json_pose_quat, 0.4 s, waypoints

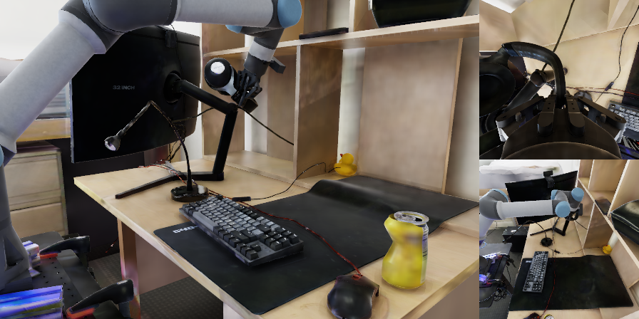R 767 236 297, -9 47 -88, -16 -87 -46, 11. Camera -11 -691 344, 62 75 -20, 77 -64 -1
{"arm": {"position": [0.767, 0.236, 0.297], "rotation": [0.241, -0.966, 0.065, 0.060], "gripper": 0.011}}

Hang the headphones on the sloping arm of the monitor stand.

{"arm": {"position": [0.766, 0.256, 0.262], "rotation": [0.242, -0.966, 0.067, 0.062], "gripper": 0.000}}
